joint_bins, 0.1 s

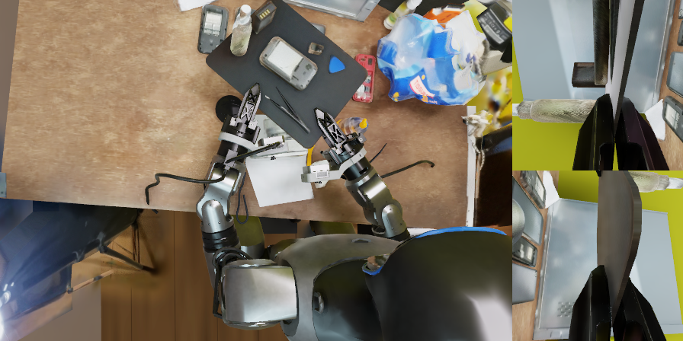R joints 6 -8 23 -28 -86 -14 7, 252 2 148, 81 58 -2, 1 2 100, 2. L joints 4 7 14 -28 74 -31 -12, 293 114 146, 94 -35 -2, -2 0 -100, 2. Camera 145 189 704, 1 -13 -99, -1 -99 13

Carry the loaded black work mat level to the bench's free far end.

128 128 128 128 128 128 128 0 128 128 128 128 128 128 128 0
